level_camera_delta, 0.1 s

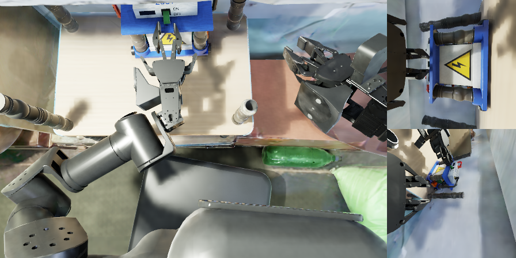R 227 516 262, -52 34 78, 83 0 55, 32. L -63 550 328, -6 -9 99, -100 -1 -6, 31. Camera 730, 0 99 16, 100 0 0

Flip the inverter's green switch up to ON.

R500500500500500500501 L499498507500500500501
